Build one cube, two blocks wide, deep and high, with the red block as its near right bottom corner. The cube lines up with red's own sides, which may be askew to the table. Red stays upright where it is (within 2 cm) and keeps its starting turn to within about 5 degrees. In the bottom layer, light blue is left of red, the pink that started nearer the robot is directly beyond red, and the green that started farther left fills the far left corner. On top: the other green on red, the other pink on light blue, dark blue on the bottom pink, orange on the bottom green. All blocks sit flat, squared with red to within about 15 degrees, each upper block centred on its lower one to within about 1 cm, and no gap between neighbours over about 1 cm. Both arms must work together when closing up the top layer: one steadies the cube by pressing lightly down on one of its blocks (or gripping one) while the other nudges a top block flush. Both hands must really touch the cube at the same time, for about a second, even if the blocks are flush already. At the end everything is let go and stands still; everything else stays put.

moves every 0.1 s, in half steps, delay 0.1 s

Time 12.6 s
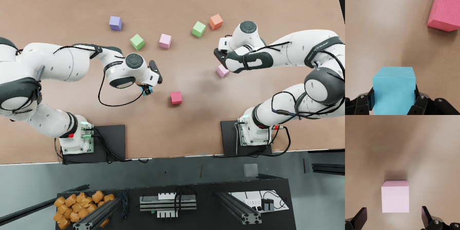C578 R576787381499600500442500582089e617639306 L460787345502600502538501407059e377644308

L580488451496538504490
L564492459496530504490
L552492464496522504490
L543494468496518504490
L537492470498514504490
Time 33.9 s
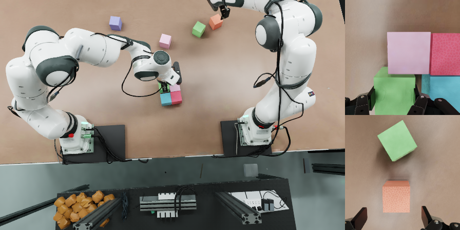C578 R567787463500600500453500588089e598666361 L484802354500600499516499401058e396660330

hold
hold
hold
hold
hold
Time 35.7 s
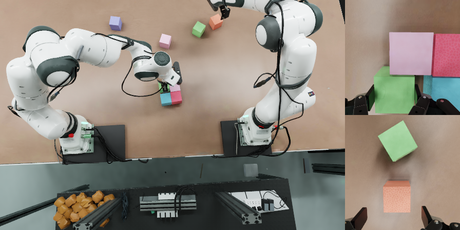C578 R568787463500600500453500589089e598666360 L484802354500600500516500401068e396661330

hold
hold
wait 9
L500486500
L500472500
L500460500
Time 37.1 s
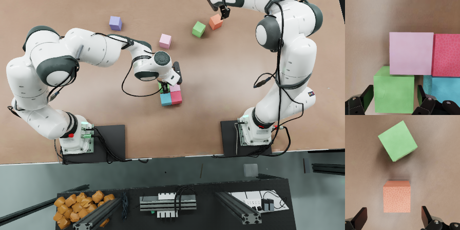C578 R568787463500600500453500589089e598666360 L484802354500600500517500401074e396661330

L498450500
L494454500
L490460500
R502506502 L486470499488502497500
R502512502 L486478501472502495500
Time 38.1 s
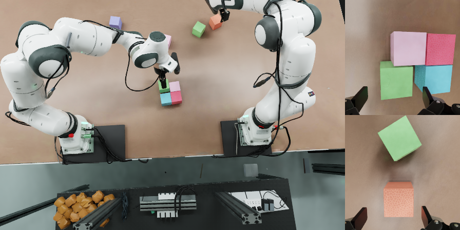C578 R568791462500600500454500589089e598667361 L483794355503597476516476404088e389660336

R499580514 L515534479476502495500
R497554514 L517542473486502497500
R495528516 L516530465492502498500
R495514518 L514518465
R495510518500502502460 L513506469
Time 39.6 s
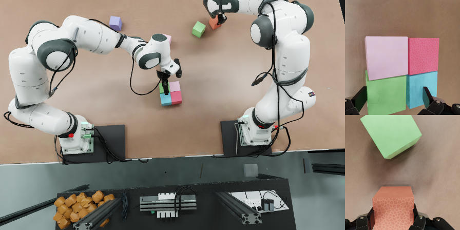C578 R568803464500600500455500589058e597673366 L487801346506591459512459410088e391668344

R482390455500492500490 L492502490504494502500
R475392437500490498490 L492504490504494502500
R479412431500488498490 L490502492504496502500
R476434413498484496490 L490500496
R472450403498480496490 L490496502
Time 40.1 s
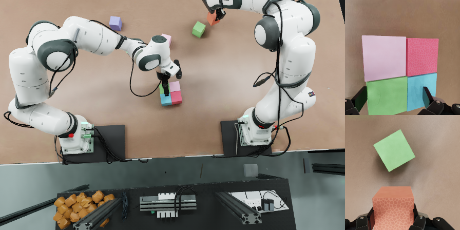C578 R562790461498600500451499587058e598667361 L487802344507591459514459410088e391668343

R468460395500476496490 L492494506
R465462390500472496490 L491482520
R465464390502468496490 L491474530
R466464394504466496490 L490470538
R466466396504464496490 L491458530
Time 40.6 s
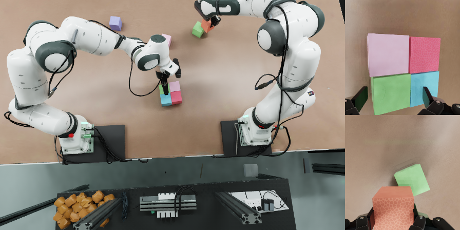C578 R551787447499600498441501580058e597661354 L486800346507592462516461409088e391666341

R468466397504464498490 L493446522
R468466399506464498490 L497440516
R470468401506464498490 L485440531496506498500
R470468399506464498490 L470446549496506498500
R470468401506464498490 L459452562496508498500
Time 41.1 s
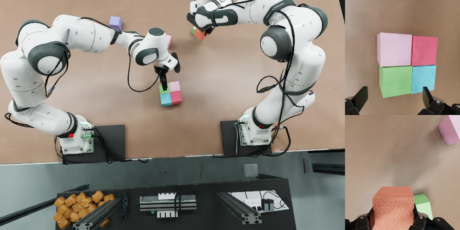C578 R540786431499600498426501568058e596656347 L484791351507593464518463409088e388661338

R470468401506464498490 L451468574496508498500
R472468401506464498490 L449482576498510498500
R474468405506464498490 L449492576498510498500
R474470405506464498490 L449498578500512498500
R474470405506464498490 L447500580504514500500
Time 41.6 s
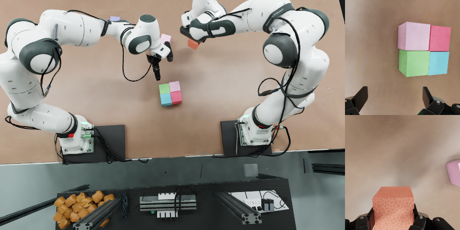C578 R531785417499600497416500554058e595653342 L475786363506594465518465408088e382658337

R474470407506464496490 L446498582506516500500
R474472407506464496490 L442498586508518500500
R474472409506464498490 L440498590510518502500
R476472411506466498490 L438500591510518502500
R476472411506466498490 L438502593510518504500
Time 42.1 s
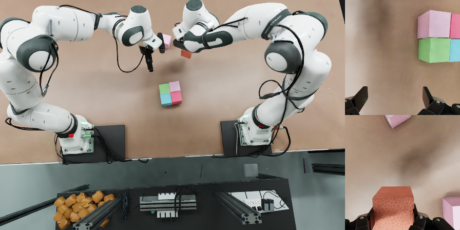C578 R519783400499600497406500534058e593651336 L464786378506595469514469406088e378657338

R476472413508464498490 L436502593510520504500
R478472413508464498490 L438504591510520504500
R478472413508464498490 L438504591510518504500
R478474415508464498490 L436504591510518504500
R478474417508464498490 L436504591510518504500
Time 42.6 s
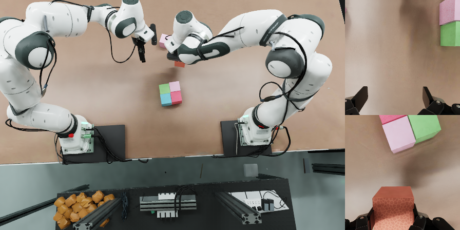C578 R508782385499600497401500516058e591650332 L454785393504597475510475404088e375657340

R478474417508466498490 L436506593510518502500
R478474417506466498490 L436506595510518502500
R479474421506468498490 L438508593510518502500
R479474423506470498490 L440510596512518503500
R477474423508474498490 L440512598512518503500
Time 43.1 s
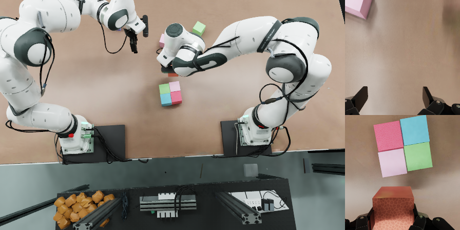C578 R498781369499600496400499498058e589649329 L442784407502598482505481402088e372657341

R475474425508476498490 L442514596512518503500
R471474425508480496490 L442516598510518502500
R469476427508486496490 L442518600510518502500
R469478429506490496490 L444522600510518502500
R480484447506494496490 L446526602510518502500
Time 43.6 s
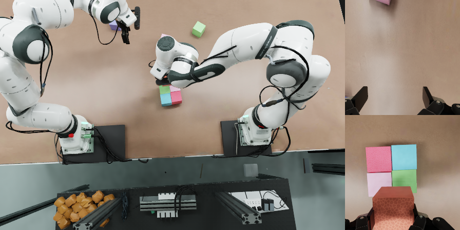C578 R489779354498600498401498486058e587649326 L431783421501599489500489401088e369658343

R491490466504496496490 L446530604508518500500
R499496482504498496490 L446534604508518500500
R506498492504498494490 L445536606508518500500
R508498496504498494490 L443536606506516502500
R510498496504498494490 L446536604506516502500
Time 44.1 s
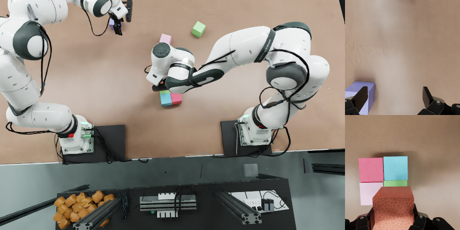C578 R485777348498600498401498485058e586649324 L422782435501600496495496400088e366659345

R510496496504498496490 L446534604504514502500
R512496497504498496490 L450534596504512502500
R512496497504498496490 L454536588502512502500
R512496499 L459536576500512502500
R510496500 L465536563498510504500
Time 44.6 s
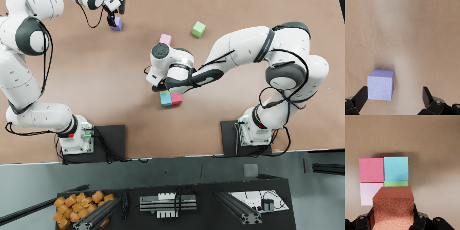C578 R485778348499600498401499484058e585650325 L412782450502600501492501400088e364664350

R508494502 L468536555498510504500
R508494504 L470536547496510504500
R508494504 L472536543496510506500
R506494504 L472534541496508506500
R506494502 L472534539496508506500
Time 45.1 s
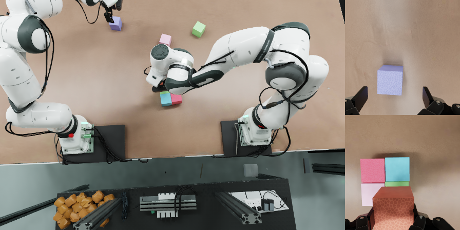C578 R485778348500600499401500484058e585650324 L409782455502600501491501400088e363667353

R506494500 L472536539496508506500
R506496500 L472536537496510506500
R506498498 L475536533498510504500
R504502498 L477538529498510504500
R504502498 L479536523496508504500
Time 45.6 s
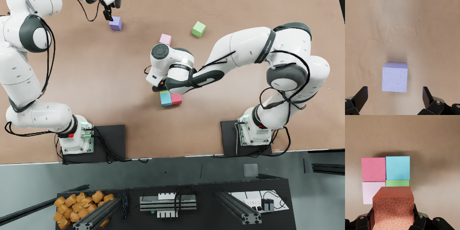C578 R486777348500600500401500484058e586649324 L408782458502600501491501400088e363668354

L481536523496508504500
L483536523496508504500
L483536521496508506500
L487534519496506504500
L495528516
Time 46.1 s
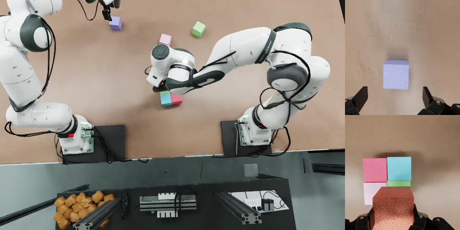C578 R486777348500600500401500484058e586649323 L405783460500600501489501401088e362670356

L500520510
L502510504
hold
L502494496
L500492494
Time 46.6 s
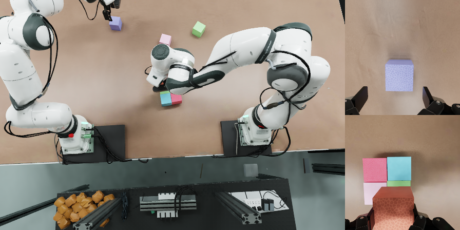C578 R486777348500600500401500484058e586649323 L405787462501600499488499401088e361674359

L498494494
L496496494
L496496494
L496496494
L496496494
L496496494
L496496494
L496498494
L496498494
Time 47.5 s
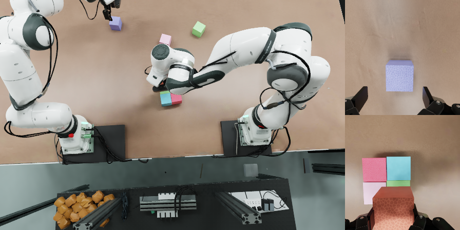C578 R486777348500600500401500484058e586649323 L406787462501600499488499401088e362674359

L496500494
L496502496
hold
hold
hold
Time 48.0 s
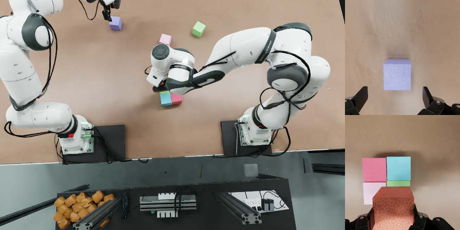C578 R486777348500600500401500484058e586649323 L405786461500600499488499401088e361673358

L504500504
L504500504
L504500504
L504500504
hold
hold
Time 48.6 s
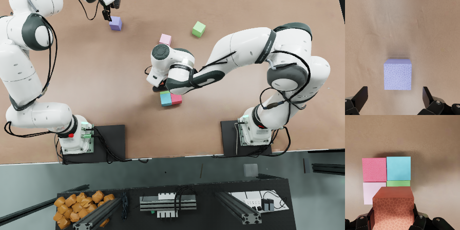C578 R486777348500600500401500484058e586649323 L405786461500600499488499401088e362673358

hold
R500516498 L502508500
R500532496 L504514500
R498544496 L504544498
R496552496 L506572498
R492552498 L506586498500500500500
R490550500 L506596502
R488546501 L506596506
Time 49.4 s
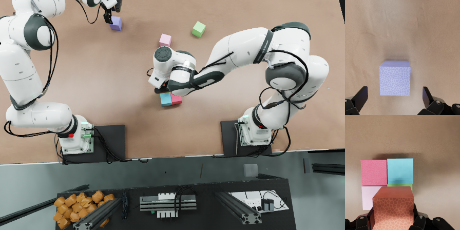C578 R488781347499600499401499484058e585650324 L405792460500600499488499401088e362674359

R488538503 L506576510
R488532503 L506556510
R488524501 L505532512
R488520501 L503516514
R488516501 L503510516502500500460
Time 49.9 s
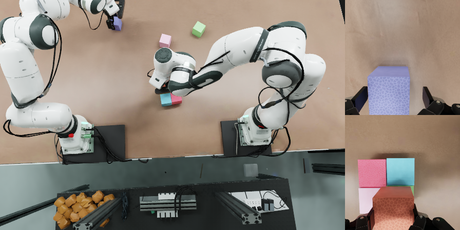C578 R488786347499600498401499483058e583651326 L405804459500600499487499401088e362679362

R488516501 L503510516502500500460
R488516501 L503510514502500500460
R488514499 L503510512500500500460
R488510499502502498531 L503512512500500500460
R488506503500502500531 L504512510500500500460
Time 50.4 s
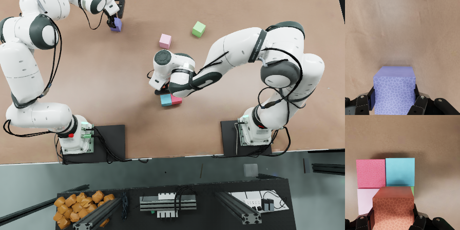C578 R488787347500600499401500483058e582652327 L405804459500600500487500401059e362679362

R492502504500500500531 L504492508500500500460
R496498504500500500522 L504472502
R502478502500500500510 L521452481
R504458500 L536434459
R510432504 L547432438
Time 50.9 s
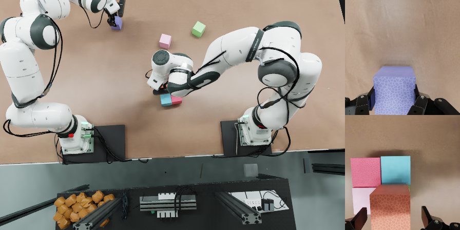C578 R485788348499600500401499484089e581653327 L407802461501600501487501401059e363680363

R520408509 L547434424496498502490
R526408505 L533448423
R543420522 L532456413
R558438539496500498500 L534460407496496502490
R570460557496506498500 L540460400
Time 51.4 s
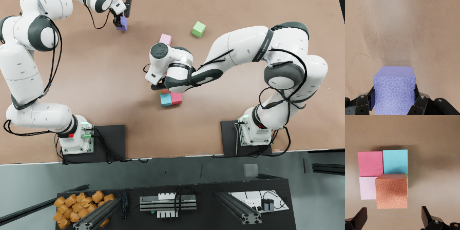C578 R485776352499600502401500485089e585650325 L418795454501600501488501401059e366674359

R577476565494510498500 L546458396498494502490
R579486565494512500500 L548458398
R581490564494514500500 L548458398500494500490
R579488563496516500500 L546458398500492500490
R576486559496518502500 L544460400500492500490
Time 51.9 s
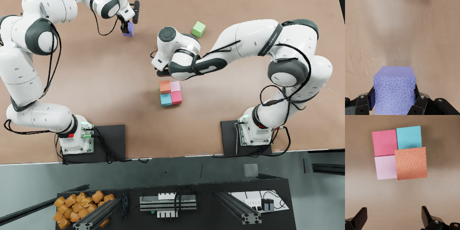C578 R494775368501600501400501494089e589648327 L430792441500600500491500400059e370668353

R574486559496520502500 L544460400498492500490
R574486559496520502500 L544460400498492498490
R572486559498520502500 L544460402498492498490
R572486559498520504500 L544460400498492498490
R570486559496522504500 L544460400498490498490
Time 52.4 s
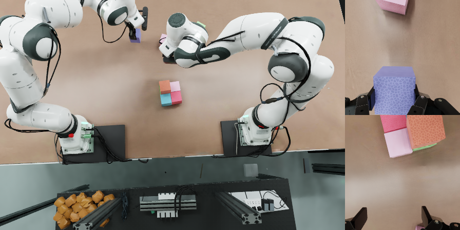C578 R503775382502600501400502506089e591648329 L441788429499600501494501400059e373664348

R566484559496522504500 L544460400498490498490
R563484561498522504500 L544460400496490498490
R559484561498522506500 L542460398496490498490
R555486560496524506500 L540462400496490498490
R553488562496524506500 L538462400496492498490
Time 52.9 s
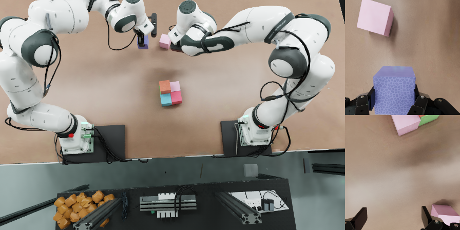C578 R516775399502600502402502521089e594648332 L455783415500600502499501400059e377660342

R551490564496524506500 L538462400496492500490
R547492564496524506500 L538462400496490500490
R545498566494526506500 L536462399496490500490
R543502568494526504500 L536462399496490500490
R541504568494526504500 L534462401494490500490
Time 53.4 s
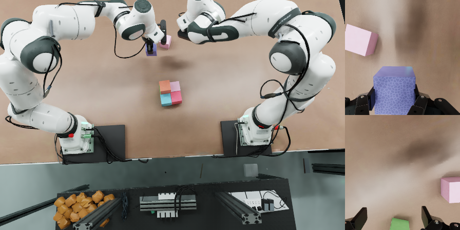C578 R527774414502600503406500535089e597649335 L468780401501600502503502400059e381657337

R541504568492524504500 L532462401494490502490
R541504568492524504500 L532462403494490502490
R541502568492522504500 L534462405496490502490
R541502570492520506500 L538462408496490502490
R541502570494516506500 L540462408496492502490
